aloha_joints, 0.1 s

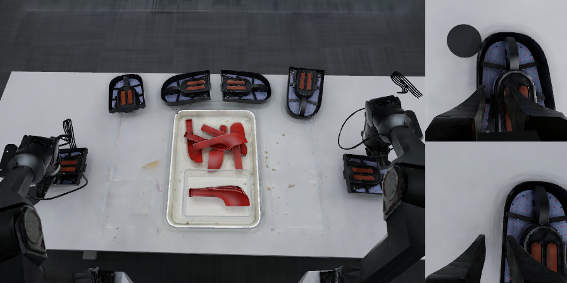R joints -14 109 -71 -22 54 88, 346 -441 76, -1 -34 -94, -100 -2 2, 24. L joints 19 94 -50 27 40 -94, 282 451 82, 10 38 -92, 99 -6 8, 24. Camera 1 -2 856, 43 1 -90, 0 -100 -2
[0.331, 1.638, -0.873, 0.467, 0.697, -1.642, 0.24, -0.240, 1.903, -1.248, -0.389, 0.945, 1.541, 0.24]

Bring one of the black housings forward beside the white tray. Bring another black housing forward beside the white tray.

[0.295, 1.646, -0.953, 0.355, 0.725, -1.588, 0.25, -0.218, 1.906, -1.289, -0.354, 0.971, 1.427, 0.25]
